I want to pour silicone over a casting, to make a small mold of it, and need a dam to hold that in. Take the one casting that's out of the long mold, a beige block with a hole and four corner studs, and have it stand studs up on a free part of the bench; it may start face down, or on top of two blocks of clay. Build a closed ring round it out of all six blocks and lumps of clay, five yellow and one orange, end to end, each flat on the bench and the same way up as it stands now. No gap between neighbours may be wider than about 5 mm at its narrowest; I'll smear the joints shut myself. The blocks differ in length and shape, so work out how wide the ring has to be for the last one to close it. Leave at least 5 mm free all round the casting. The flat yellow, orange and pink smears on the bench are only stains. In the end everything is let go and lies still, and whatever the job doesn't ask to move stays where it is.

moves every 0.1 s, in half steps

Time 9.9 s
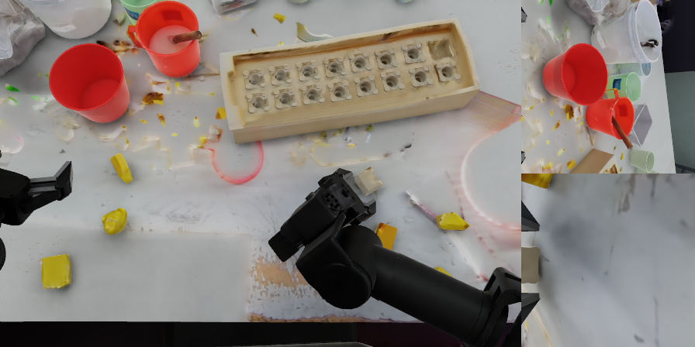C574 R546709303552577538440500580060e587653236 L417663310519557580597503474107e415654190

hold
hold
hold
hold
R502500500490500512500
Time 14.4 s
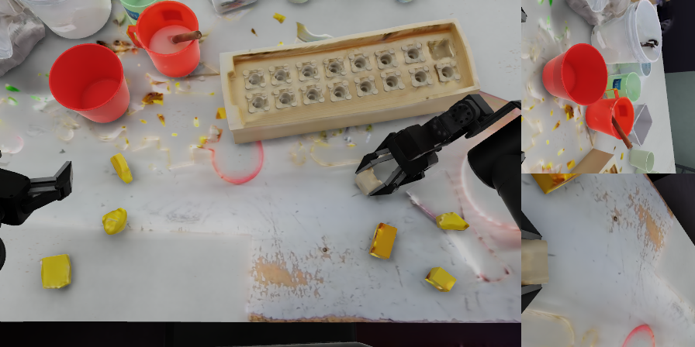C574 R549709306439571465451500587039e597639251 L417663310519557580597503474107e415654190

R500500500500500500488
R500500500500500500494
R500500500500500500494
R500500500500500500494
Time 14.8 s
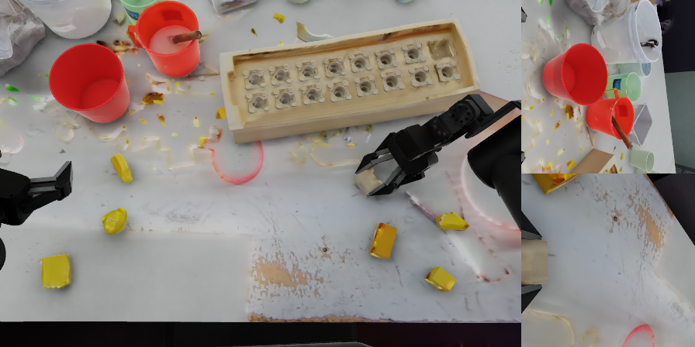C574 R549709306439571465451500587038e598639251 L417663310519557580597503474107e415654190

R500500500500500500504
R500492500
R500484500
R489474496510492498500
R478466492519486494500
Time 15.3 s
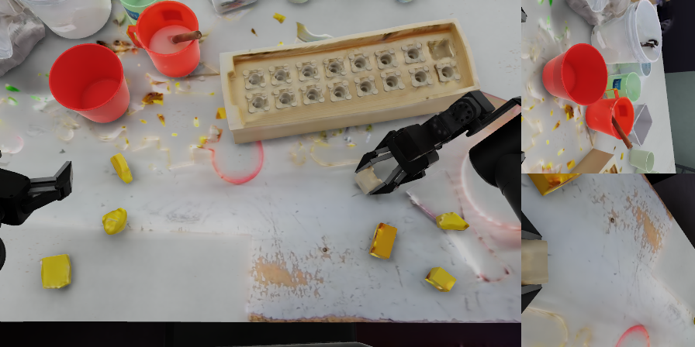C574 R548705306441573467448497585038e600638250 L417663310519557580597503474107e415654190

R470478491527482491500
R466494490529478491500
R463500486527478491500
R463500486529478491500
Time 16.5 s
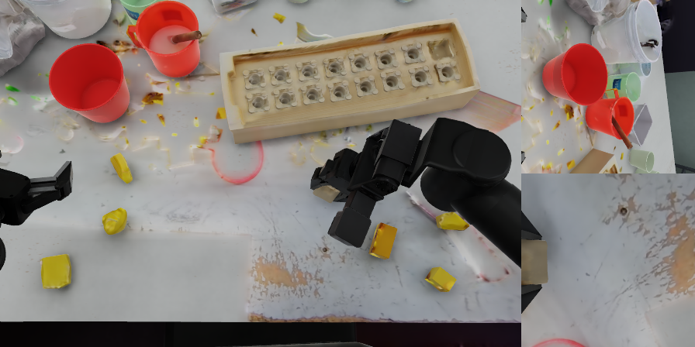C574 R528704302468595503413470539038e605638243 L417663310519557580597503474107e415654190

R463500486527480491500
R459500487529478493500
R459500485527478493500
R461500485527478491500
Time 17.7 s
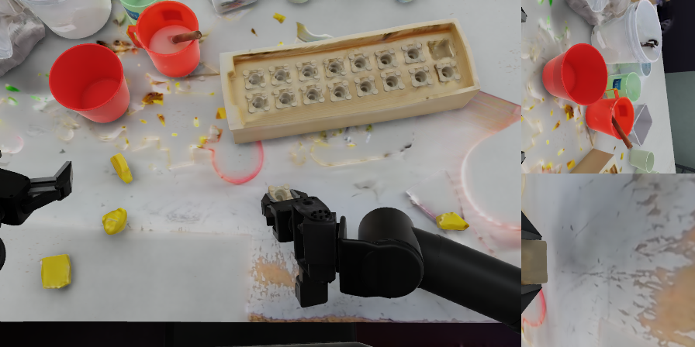C574 R507704298476583551403486479038e598644241 L417663310519557580597503474107e415654190

R460500483527478491500
R463500484525480493500
R475502486515486495500
R484508491509492496500
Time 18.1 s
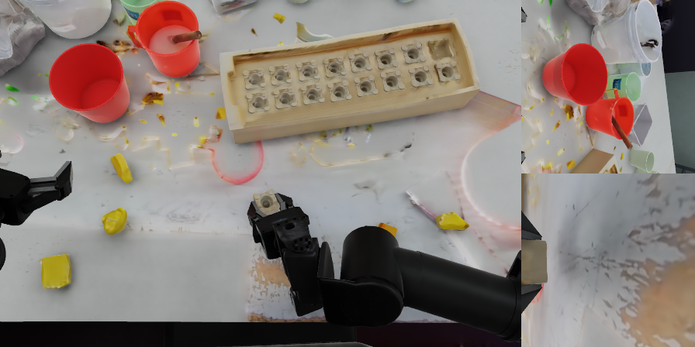C574 R501704296474575561406495466038e596646240 L417663310519557580597503474107e415654190

R487512496510494498500
R489514494508494499500
R491516494506494497500
R489514496506496497500
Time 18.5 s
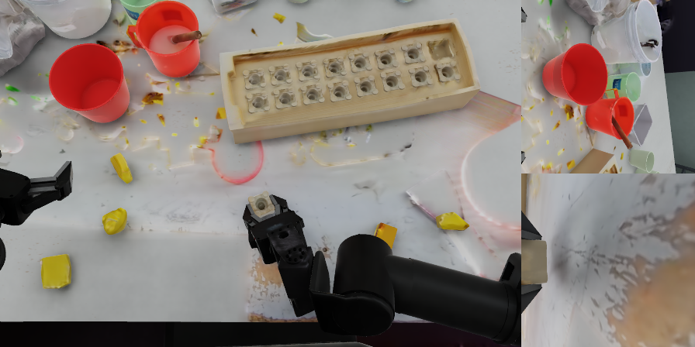C574 R499706295472572564408499461038e595647240 L417663310519557580597503474107e415654190

R491512496506496499500
R493510495
R499510496
R500506500
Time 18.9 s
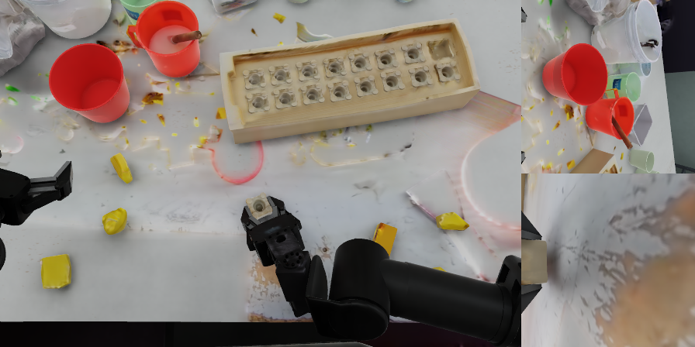C574 R498708295472571565408500460038e594648240 L417663310519557580597503474107e415654190

hold
hold
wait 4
R500504498
R500510498
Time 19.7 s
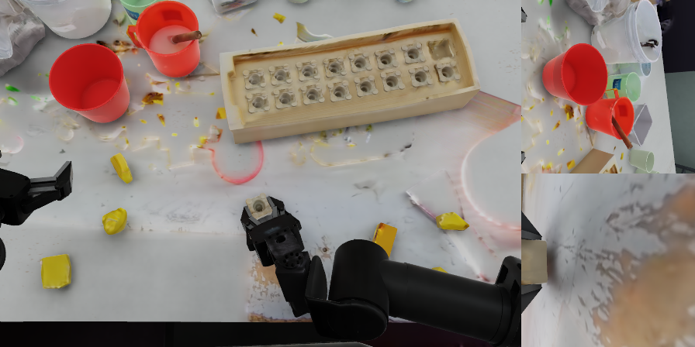C574 R498709295471570565408500460038e594648239 L417663310519557580597503474107e415654190

R502510498
R502506500
hold
hold
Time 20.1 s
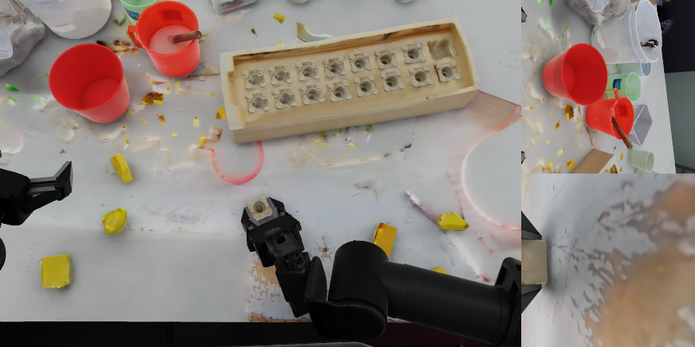C574 R498710295471571565408500460038e593648239 L417663310519557580597503474107e415654190

R500502500500500500516
R500502500500500500516
R500500498500500498512
hold
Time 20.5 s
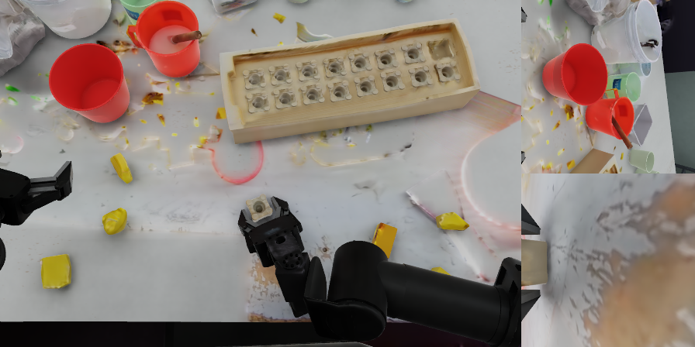C574 R498710295472571565408500460053e593648239 L417663310519557580597503474107e415654190

hold
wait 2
R500482500
R500466502
R501456506
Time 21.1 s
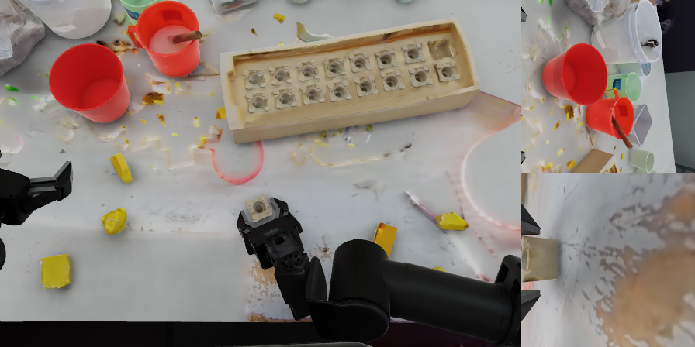C574 R498706294472571564408500460053e594647240 L417663310519557580597503474107e415654190

R501454508
R526458495495496497500
R550462487491492494500
R546474494495496493500
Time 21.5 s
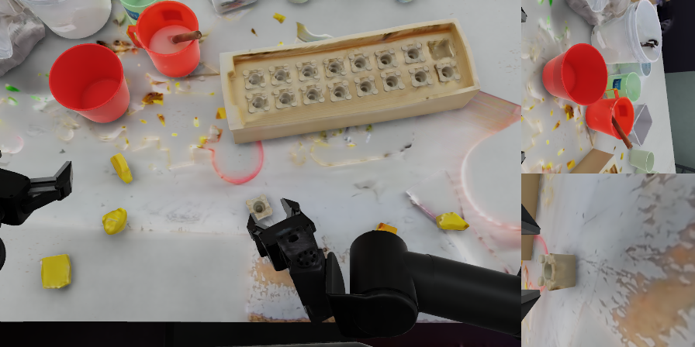C574 R504699291472575560410501457053e600642241 L417663310519557580597503474107e415654190

R547486491495494493500
R559498479488490490500
R574498482488492488500
R545496492493496493500
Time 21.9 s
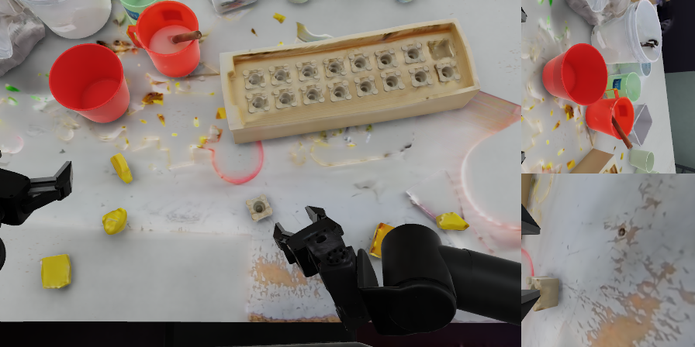C574 R515699287474582552413503452053e608635241 L417663310519557580597503474107e415654190

R545498490493494493500
R557498479488490490500
R572498483488490488500
R544496494495494493500
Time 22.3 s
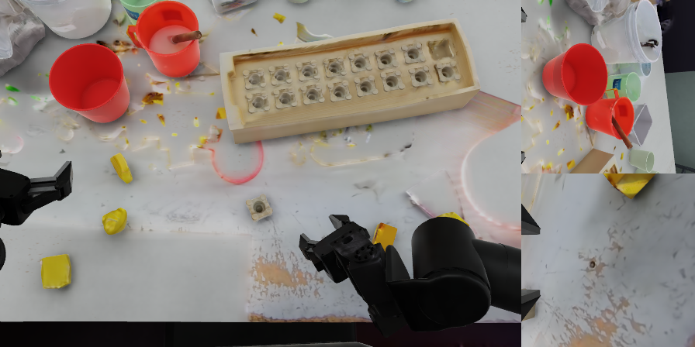C574 R526699282476587543416504446053e615627239 L417663310519557580597503474107e415654190

R545498492494496491500
R557500479488492490500
R572498481488490488500
R545496492493494493500
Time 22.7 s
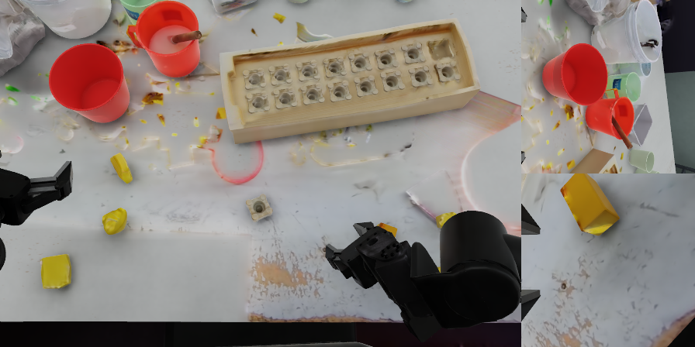C574 R537699278480592534420504441053e620620238 L417663310519557580597503474107e415654190

R543498490493494493500
R557500479488492490500
R572498481488492488500
R545498492493494493500
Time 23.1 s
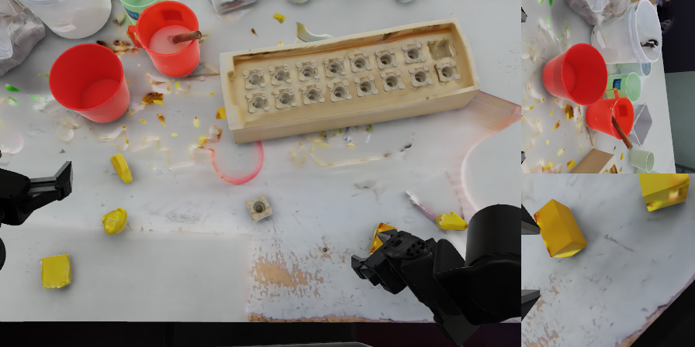C574 R548699274484595525423504436053e623613235 L417663310519557580597503474107e415654190

R545498490493494493500
R560500481488492490500
R574500480487490486500
R545498492495494493500
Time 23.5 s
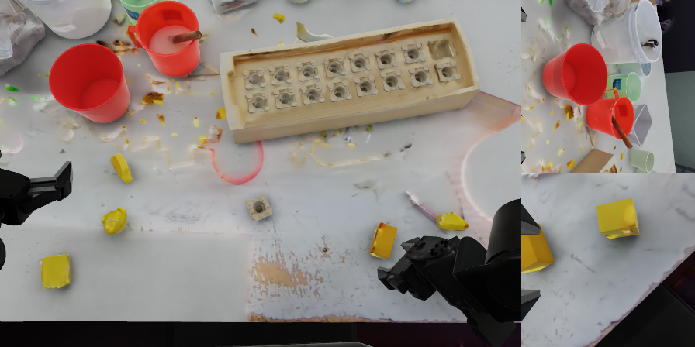C574 R559700269489598516428503431053e626608233 L417663310519557580597503474107e415654190

R546498494495496493500
R558500481488492490500
R564500484490492488500
R547498491492494491500
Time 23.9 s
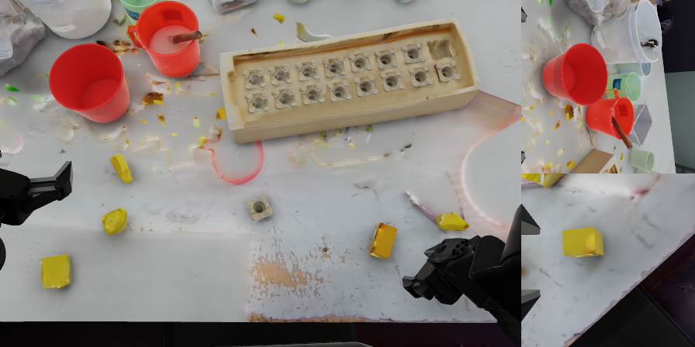C574 R569700265494600508432501427053e627604231 L417663310519557580597503474107e415654190

R537498493493496495500
R533500494495496495500
R531500494497498494500
R526500495497498496500
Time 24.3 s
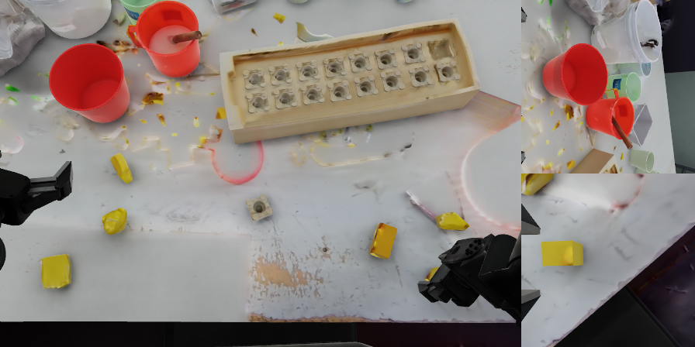C574 R575700263497600504434501425053e628601230 L417663310519557580597503474107e415654190

R522500496497498496500
R517500495497498496500
R515500495497498496500
R515500495497498496500
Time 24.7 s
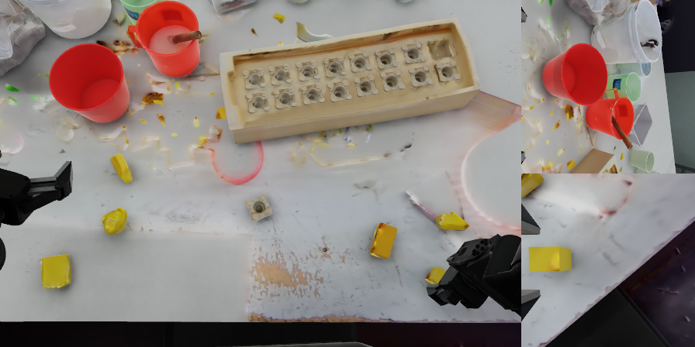C574 R578700262499600501435500424053e628600229 L417663310519557580597503474107e415654190

R516500497497498496500
R512500498
R508500501
R504500501
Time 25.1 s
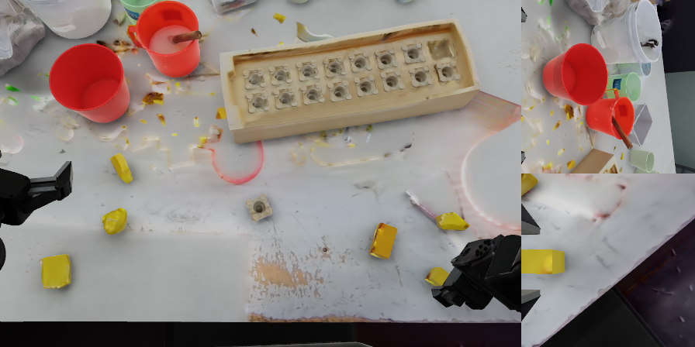C574 R580700261500600500436500423053e628600229 L417663310519557580597503474107e415654190

hold
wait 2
R500512500
R500524500
R499530496498502500494
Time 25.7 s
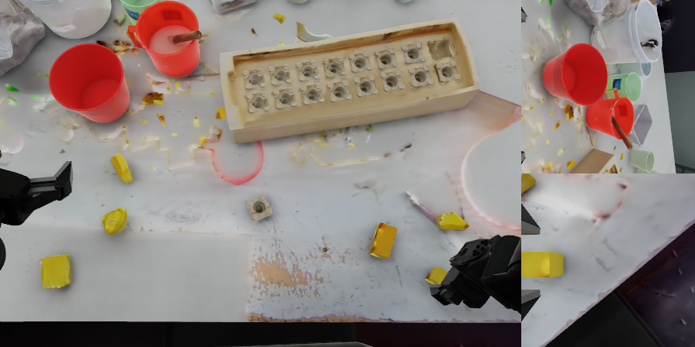C574 R580703262500600501436501423052e628601229 L417663310519557580597503474107e415654190

R499532496498502500494
R499520496498500500488
R499506494498500500488
R500500498500500500488
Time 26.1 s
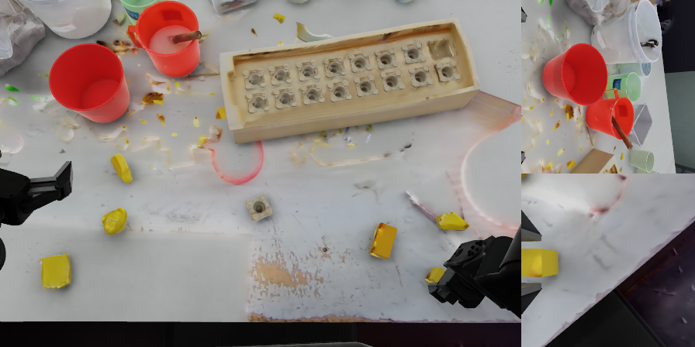C574 R580706262500600500436500424039e628603230 L417663310519557580597503474107e415654190

R500502498500500500488
R500502498500500500488
R502500498500500500488
R500500500500500500488
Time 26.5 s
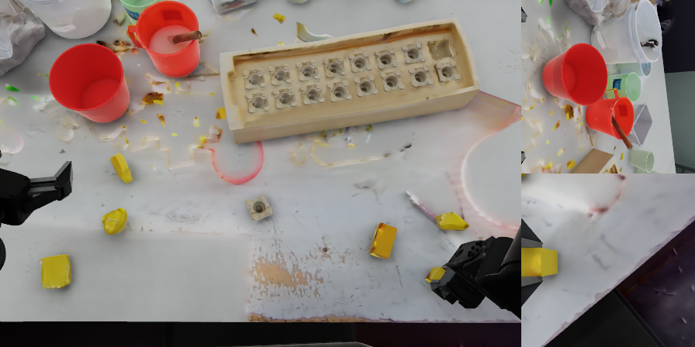C574 R580706261500600500435500424026e628603230 L417663310519557580597503474107e415654190

R500500500500500500488
R500500500498500500494
R500500500498500500494
R500500500500500500494
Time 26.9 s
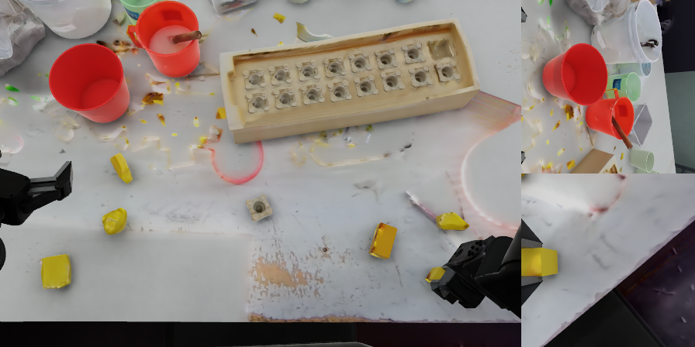C574 R580706261500600500436500424025e628603230 L417663310519557580597503474107e415654190

R500500500500500500504
R500492500
R500486500
R489458508502502500500
R478432514502506500500
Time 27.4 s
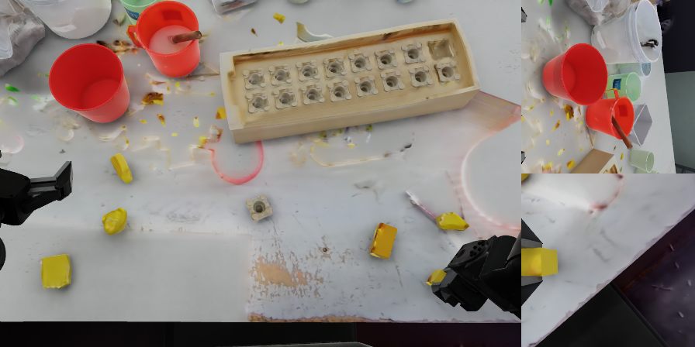C574 R578700260500600498434499425025e627603230 L417663310519557580597503474107e415654190

R456448528504510499500
R442474537504514499500
R433488535502516502500
R435492534502518502500
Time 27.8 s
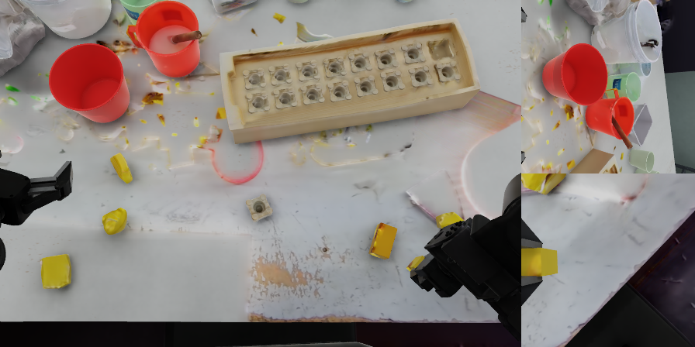C574 R567694266500600500426500432025e624609237 L417663310519557580597503474107e415654190

R434496530500518502500
R434498530500516500500
R457498520500510500500
R455498518500510500500
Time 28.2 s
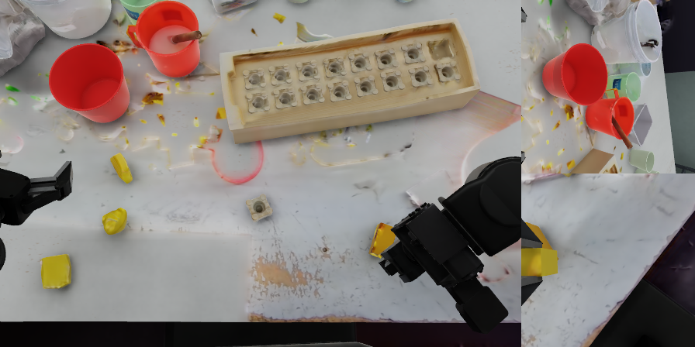C574 R555694270500600499420500441025e619616245 L417663310519557580597503474107e415654190

R444498525502516500500
R430498527500518502500
R457498518500510500500
R455498520500510500500
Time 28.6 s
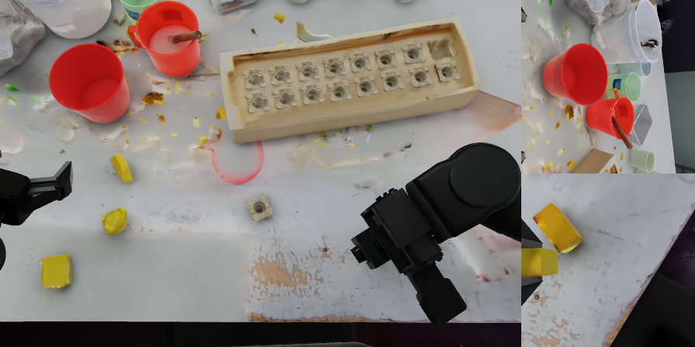C574 R544693275500600500414500449025e613621251 L417663310519557580597503474107e415654190

R442496525500516500500
R430496527500518502500
R457498518500510500500
R457498518502510500500
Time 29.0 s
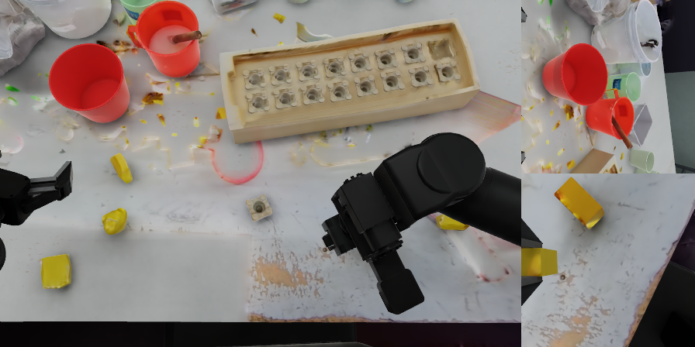C574 R533693279500600500409500459025e606626256 L417663310519557580597503474107e415654190

R442496525502516500500
R429496525500516502500e454512539
R455498518500510500500e471498532
R457496520500510500500
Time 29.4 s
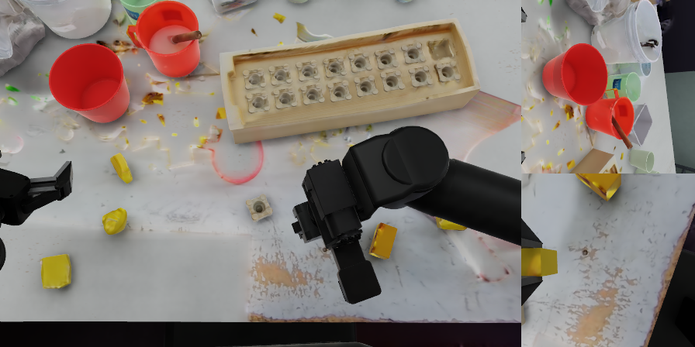C574 R522693283500600500405500468025e598628262 L417663310519557580597503474107e415654190

R444496525500516500500
R432494527500518500500
R455496518500512500500
R455496518500510500500e469490530
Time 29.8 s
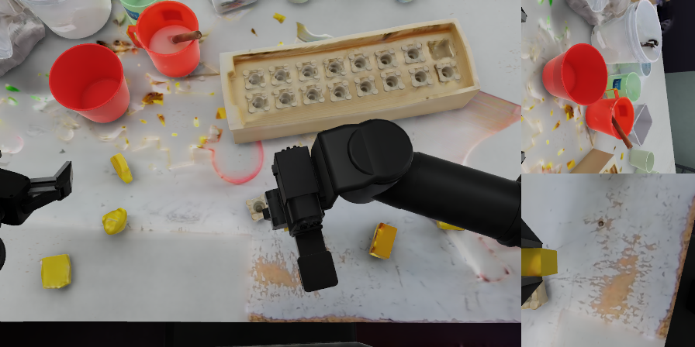C574 R511692287500600499402500478025e589631267 L417663310519557580597503474107e415654190

R444496527502516500500e458486536
R432494531502516500500
R457496518500510500500
R455496518502510500500
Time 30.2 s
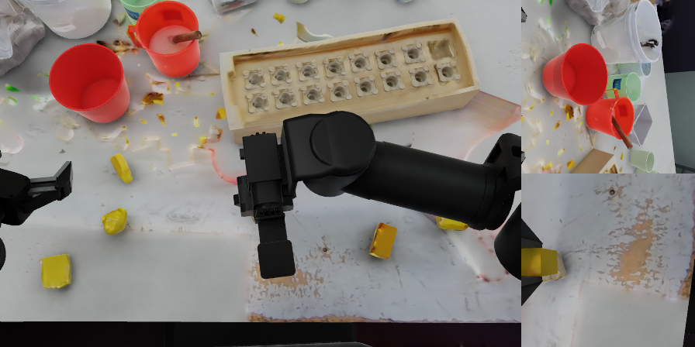C574 R501692291500600499401500487025e582630272 L417663310519557580597503474107e415654190

R442496527502516500500e450490527
R430496527500518502500e441484531
R459496522502510500500
R468514516502508500500
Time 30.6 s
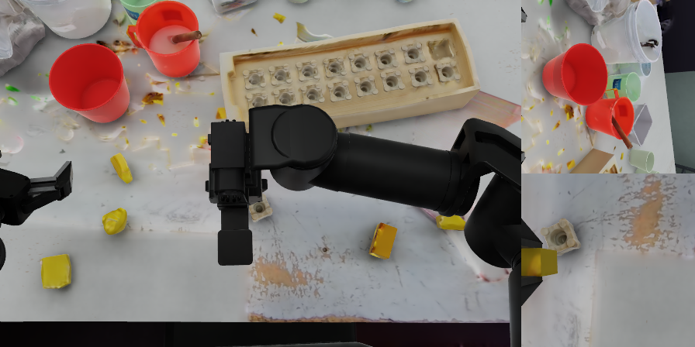C574 R489692296500600500400500498025e572629277 L417663310519557580597503474107e415654190

R466530516500510500500
R465532510500508500500e463496511
R483520505e480488512
R497516505
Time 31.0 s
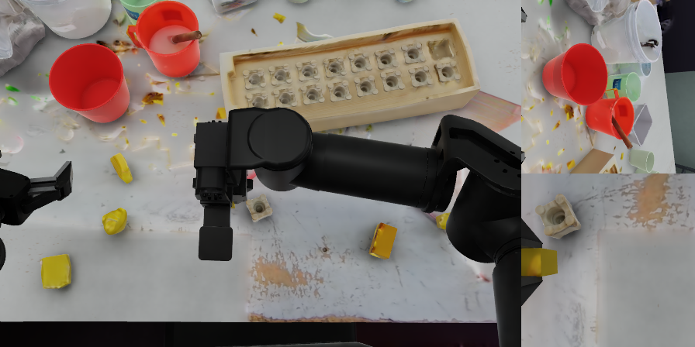C574 R484697297500600500400500502025e566629278 L417663310519557580597503474107e415654190

R501522506
R500524502
R500514498
R498512498
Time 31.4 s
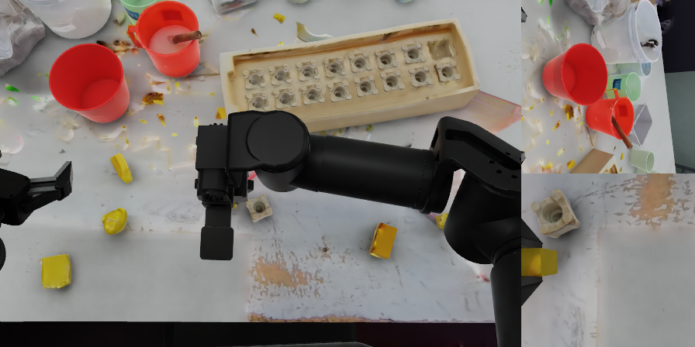C574 R484700298500600500400500503025e566629278 L417663310519557580597503474107e415654190

R498514500
R500516500
R500516500
R500516498
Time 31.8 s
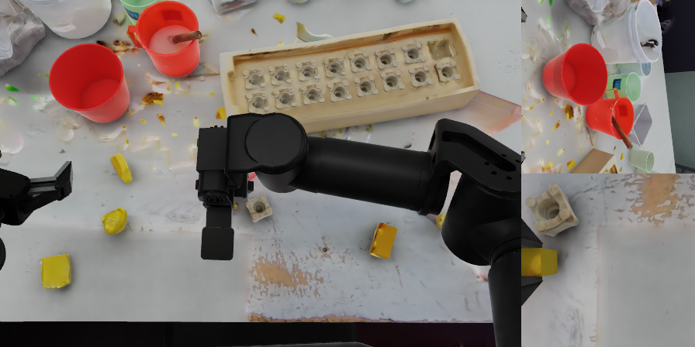C574 R484703298500600500400500503025e565630277 L417663310519557580597503474107e415654190

R500510498
R500504498
hold
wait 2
R498506498
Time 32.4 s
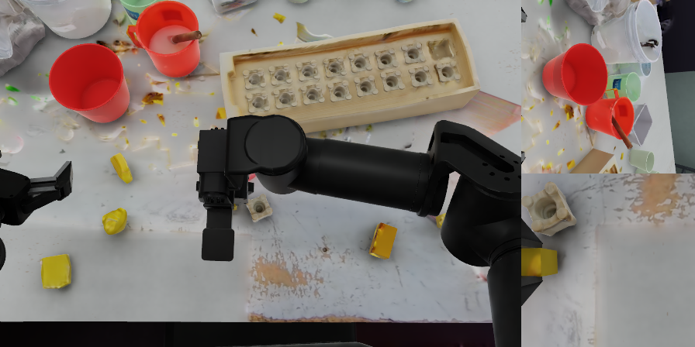C574 R484704298500600500400500503025e565630277 L417663310519557580597503474107e415654190

R500508498
R500508498
R500506500
hold
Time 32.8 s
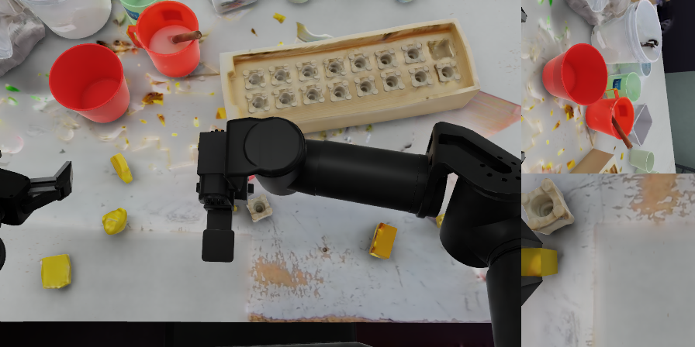C574 R484706298500600500400500503025e565631277 L417663310519557580597503474107e415654190

hold
R500502500500498500514
R500502500500498500507
hold
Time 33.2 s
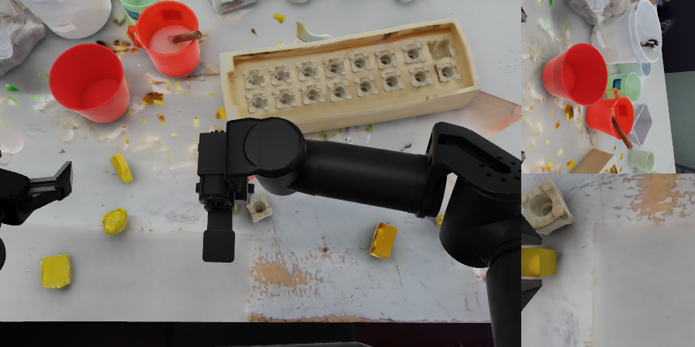C574 R484706297500600500400500502033e565631277 L417663310519557580597503474107e415654190

hold
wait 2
R500482500
R500464500
R524458496500504500500
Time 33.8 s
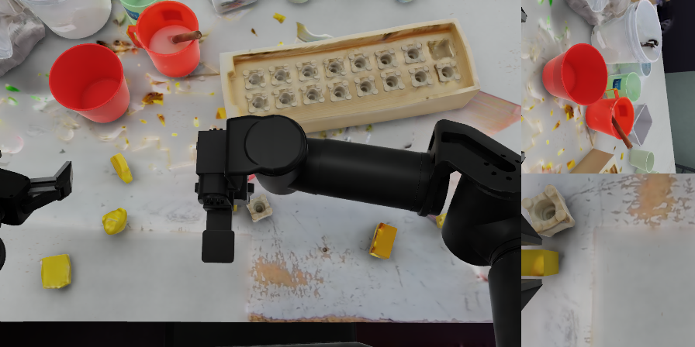C574 R485702297500600500400500502033e566630277 L417663310519557580597503474107e415654190

R551462491500508500500
R543478492500506500500
R544492486500506502507
R558500481500508502507
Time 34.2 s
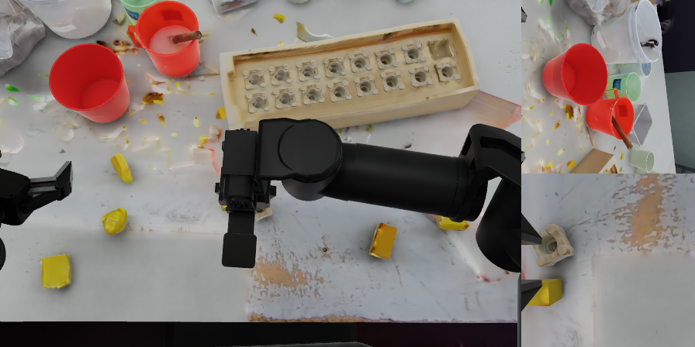C574 R495698295500600500400500507036e577629275 L417663310519557580597503474107e415654190

R572504481500510500505e569490477
R540502487e541488490
R542502486500504500509
R558500483500506500509
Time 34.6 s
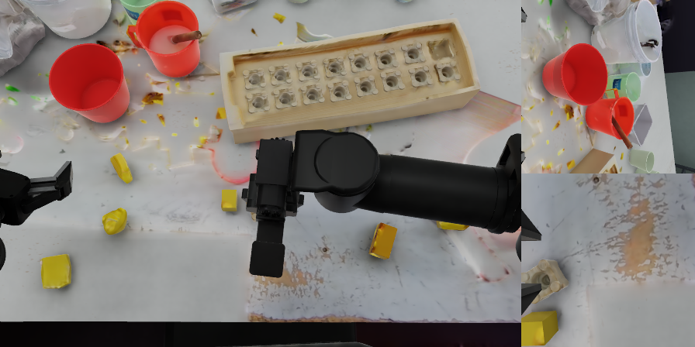C574 R506699292500600501401500512044e587627271 L417663310519557580597503474107e415654190

R574504480498510498506
R542502486498506500500
R540502487500506500508
R556502484500508502508
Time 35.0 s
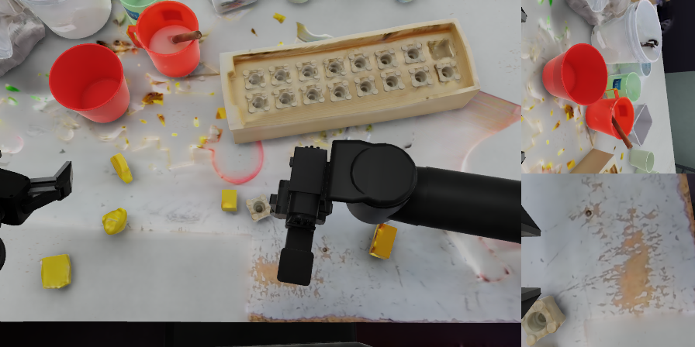C574 R517699289500600500401500517051e597625266 L417663310519557580597503474107e415654190

R572504481500510500506
R543500488
R540500487500506500500
R556502484500508502500
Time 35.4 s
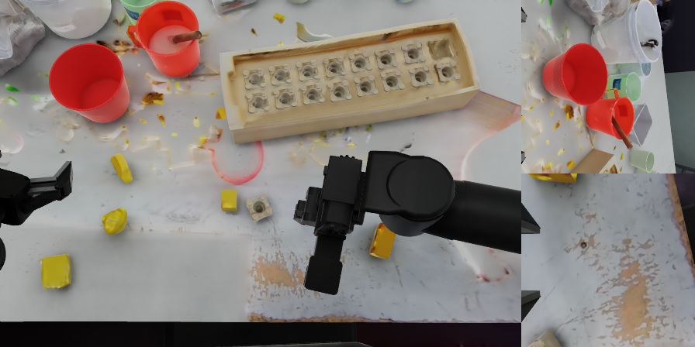C574 R528700286500600500402500522054e606622259 L417663310519557580597503474107e415654190

R574504480500510500500
R544502486
R542502486500504500500
R554502484500506500500
